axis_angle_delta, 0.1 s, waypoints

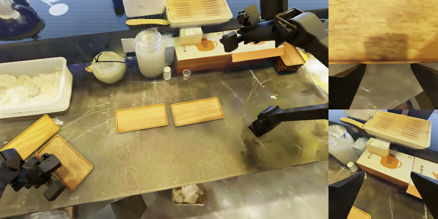R 349 -395 283, 75 -1 -66, 1 -100 3, 86. L 271 490 14, 0 0 -100, -92 -39 0, 85. Camera 23 105 732, 37 -21 -91, -51 -86 0

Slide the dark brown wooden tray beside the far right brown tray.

right position: 0.0 0.0 0.0; rotation: 0.40 -0.48 0.78 0.1
left position: -0.3 -1.5 0.0; rotation: -0.03 -0.03 1.00 2.4; gripper: 8.6
